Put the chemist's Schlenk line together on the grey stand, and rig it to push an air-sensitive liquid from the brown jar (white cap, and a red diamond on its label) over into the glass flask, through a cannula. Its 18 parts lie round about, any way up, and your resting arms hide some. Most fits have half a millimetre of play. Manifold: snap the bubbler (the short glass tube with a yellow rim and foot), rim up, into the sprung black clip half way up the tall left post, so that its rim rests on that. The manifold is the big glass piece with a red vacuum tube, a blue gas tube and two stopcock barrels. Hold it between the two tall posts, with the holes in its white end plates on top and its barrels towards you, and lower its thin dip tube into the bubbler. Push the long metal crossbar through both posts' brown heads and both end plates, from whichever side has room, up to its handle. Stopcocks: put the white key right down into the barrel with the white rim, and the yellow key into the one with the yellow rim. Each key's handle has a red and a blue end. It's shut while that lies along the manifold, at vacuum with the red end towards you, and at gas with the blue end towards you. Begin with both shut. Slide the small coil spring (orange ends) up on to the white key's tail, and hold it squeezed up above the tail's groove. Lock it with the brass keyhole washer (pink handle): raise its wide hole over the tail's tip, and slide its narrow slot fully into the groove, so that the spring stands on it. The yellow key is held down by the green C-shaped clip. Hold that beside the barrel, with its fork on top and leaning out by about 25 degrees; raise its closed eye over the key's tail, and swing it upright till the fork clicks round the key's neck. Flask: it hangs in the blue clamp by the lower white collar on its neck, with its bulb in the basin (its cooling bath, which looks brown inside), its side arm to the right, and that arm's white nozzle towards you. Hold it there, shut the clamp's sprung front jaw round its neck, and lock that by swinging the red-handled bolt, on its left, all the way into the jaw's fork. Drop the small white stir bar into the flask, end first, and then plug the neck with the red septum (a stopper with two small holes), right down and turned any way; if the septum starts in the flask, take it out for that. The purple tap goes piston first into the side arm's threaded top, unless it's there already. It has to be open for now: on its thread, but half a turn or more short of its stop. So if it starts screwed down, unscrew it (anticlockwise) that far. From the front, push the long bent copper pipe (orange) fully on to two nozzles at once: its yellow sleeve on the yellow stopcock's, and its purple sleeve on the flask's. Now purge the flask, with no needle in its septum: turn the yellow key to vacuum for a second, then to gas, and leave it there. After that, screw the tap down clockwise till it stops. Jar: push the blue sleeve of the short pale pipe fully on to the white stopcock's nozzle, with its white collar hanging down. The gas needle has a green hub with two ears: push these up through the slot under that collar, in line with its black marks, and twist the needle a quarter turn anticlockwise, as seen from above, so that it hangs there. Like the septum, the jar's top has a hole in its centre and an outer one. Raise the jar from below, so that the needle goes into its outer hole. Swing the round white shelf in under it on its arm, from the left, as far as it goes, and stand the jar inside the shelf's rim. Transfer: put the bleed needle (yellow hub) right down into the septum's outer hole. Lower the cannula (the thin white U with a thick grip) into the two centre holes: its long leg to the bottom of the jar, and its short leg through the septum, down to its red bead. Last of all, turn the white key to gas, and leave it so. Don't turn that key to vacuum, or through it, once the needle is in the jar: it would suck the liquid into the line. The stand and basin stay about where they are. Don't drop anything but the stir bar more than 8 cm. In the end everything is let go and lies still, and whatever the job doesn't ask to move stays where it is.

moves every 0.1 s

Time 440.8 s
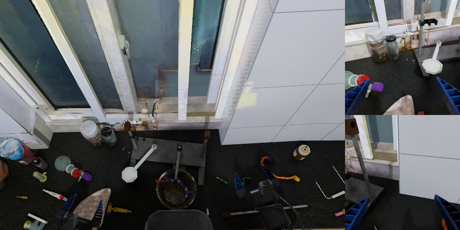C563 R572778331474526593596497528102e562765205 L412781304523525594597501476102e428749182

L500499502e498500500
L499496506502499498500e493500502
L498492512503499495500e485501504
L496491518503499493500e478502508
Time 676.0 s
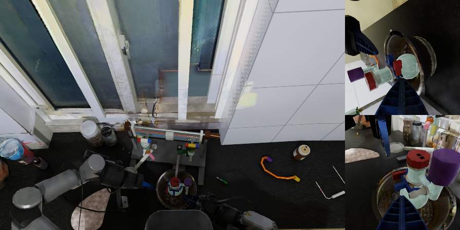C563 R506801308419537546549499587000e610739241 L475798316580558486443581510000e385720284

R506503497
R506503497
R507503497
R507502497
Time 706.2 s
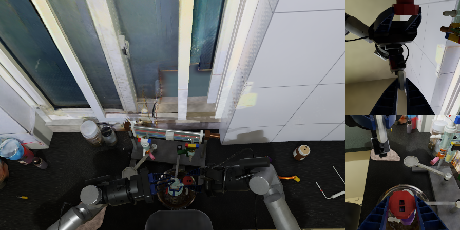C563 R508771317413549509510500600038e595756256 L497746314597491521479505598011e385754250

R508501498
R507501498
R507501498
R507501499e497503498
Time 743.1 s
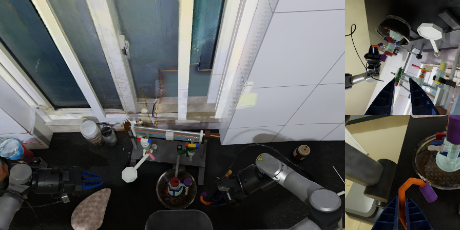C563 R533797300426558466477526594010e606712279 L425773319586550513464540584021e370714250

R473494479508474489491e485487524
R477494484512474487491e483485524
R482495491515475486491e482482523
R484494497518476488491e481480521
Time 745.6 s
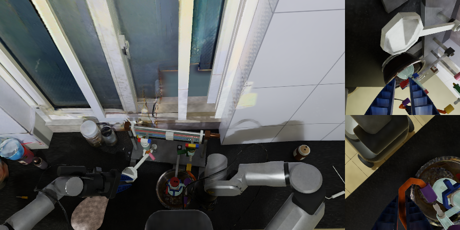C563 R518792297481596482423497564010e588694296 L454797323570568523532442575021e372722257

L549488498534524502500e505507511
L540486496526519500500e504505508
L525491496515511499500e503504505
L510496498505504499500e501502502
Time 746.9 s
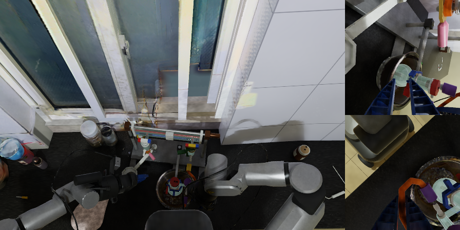C563 R518792297481596482423497564010e588694296 L467796328572559537558420515021e374726261

L505511514532515509500e504508506
L509509510535517510500e505509506
L513505505537519510500e505509506
L518501496538521509500e505508507
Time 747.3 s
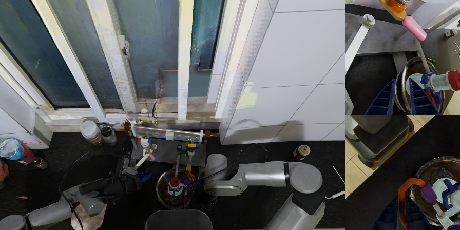C563 R518792297481596482423497564010e588694296 L471799332574548546567438458021e376729264

L521498489538522508500e505508506
L523497481536522506500e505509506
L523495476533522505500e505507506
L521495473528520503500e505506505
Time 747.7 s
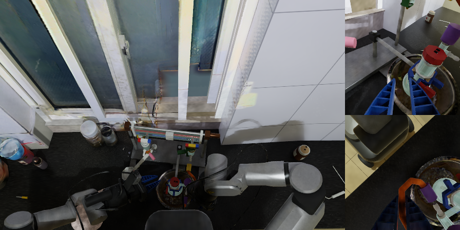C563 R518792297481596482423497564010e588694296 L481797324584533542550479416021e378732266

L518495474524517501500e504505505
L513497477518513501500e503504504
L507498485509507500500e502502502
L503499494503503499500e501501501
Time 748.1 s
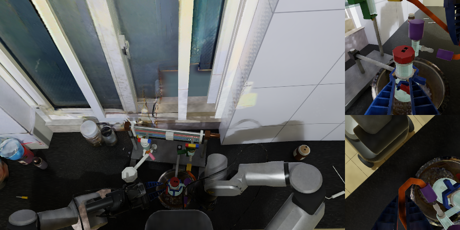C563 R518792297481596482423497564010e588694296 L485795317590526535536500407021e379733268

L502500499
hold
hold
hold
hold
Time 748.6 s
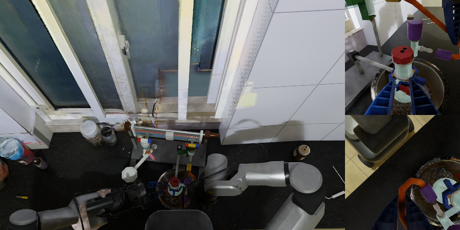C563 R518792297481596482423497564010e588694296 L485795317590526535536500407021e379733268

L500500499500500500531
L500500499500500500531
L500500500500500500518
hold
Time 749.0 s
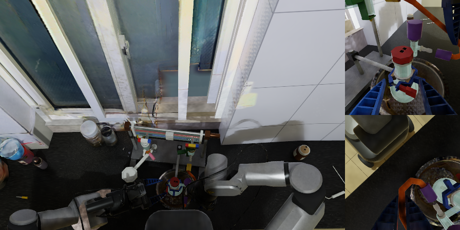C563 R518792297481596482423497564010e588694296 L486795317590526534536500407051e379734268

hold
hold
L508503503e504508502
L528509510e515524508
L544512514e526535512
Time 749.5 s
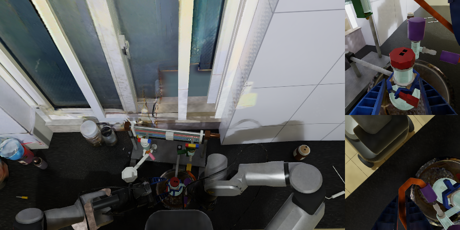C563 R518792297481596482423497564010e588694296 L490797319590527534536500407051e382738270

L539507511e523529510
L518502505e511513504
L503501502
hold
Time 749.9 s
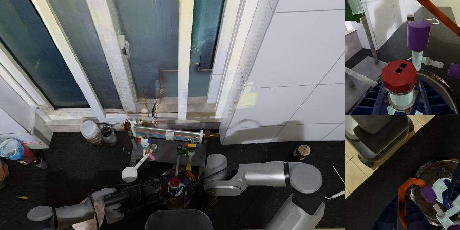C563 R518792297481596482423497564010e588694296 L500799322590526534536500407051e387745272

hold
hold
L500500501500500500460
L500500501500500500460
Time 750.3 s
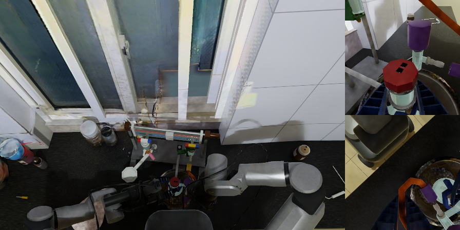C563 R518792297481596482423497564010e588694296 L500799322590526534536500407036e387745272

L500500500500500500462
L500500499500500500467
L500500499500500500466
L500500500500500500466
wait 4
R501500502500500501491
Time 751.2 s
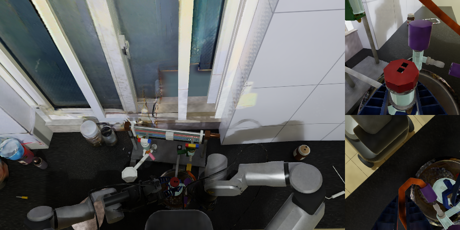C563 R518792297481596482423497564010e588694296 L500799322590526535536500407034e387745272

R502500504
R503501503
R501501502
hold
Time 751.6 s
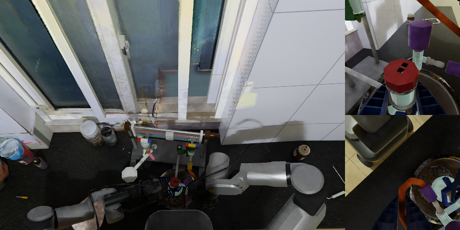C563 R518792298480596482424496564010e589694295 L500799322590526535536500407034e387745272

hold
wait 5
R500499502
R501500504
R501500505
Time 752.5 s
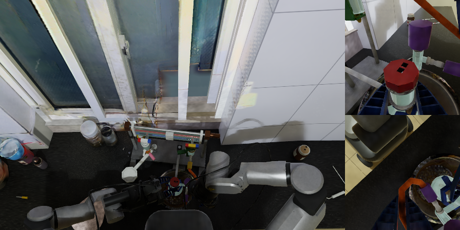C563 R518792299480596482423496564010e589694296 L500799322590526535536500407034e387745272

R501500505
R500500506
R500500505
R501500505
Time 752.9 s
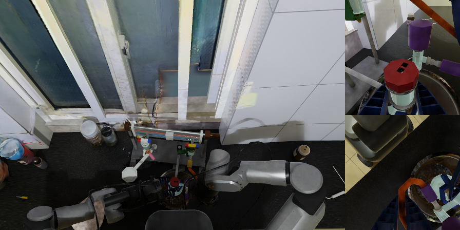C563 R519792301480596481423497564010e589695296 L500799322590526535536500407034e387745272

R501500507
R501500508
R501500508501501499491
R500499506501502498491
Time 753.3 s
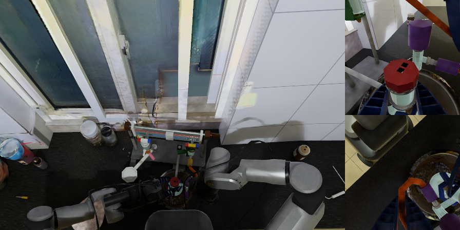C563 R519792302481596481424498565010e588695296 L500799322590526535536500407034e387745272

R500499507
R501499509501502498491
R501499511
R501499510
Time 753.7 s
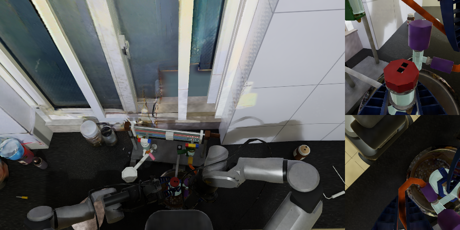C563 R519792304483597481425500566010e587695297 L500799322590526535536500407034e387745272

R501499508
R500499507
R500499504
R500499503
R500499503
R500499503
R500499503
R500499503
R500500503
R500499503500500500515
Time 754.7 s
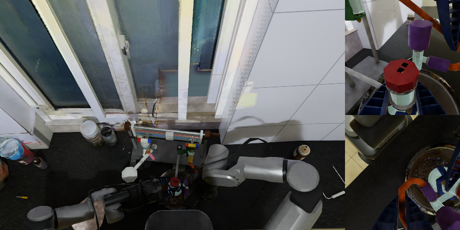C563 R519792305483597481425499566011e587695297 L500799322590526535536500407034e387745272

R500499503500500500515
R499499501500500500511
R500501497
R500501497
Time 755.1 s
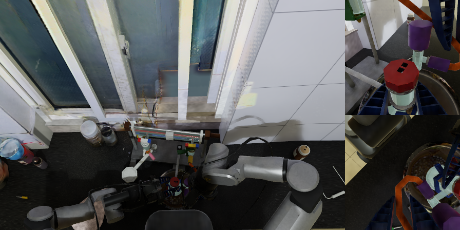C563 R519791306482597482425499566023e587694297 L500799322590526535536500407034e387745272

R500501498
R500501498
hold
R503489502e503495497
R507468506e506485491
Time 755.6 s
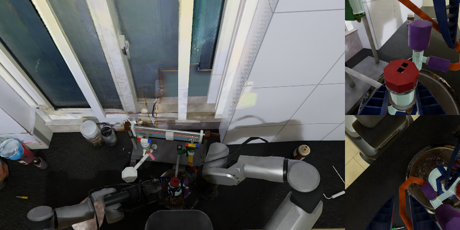C563 R520788305483596480425501566023e587694297 L500799322590526535536500407034e387745272

R506462511e507483489
R502478510e504490494
R500494504
R500499502
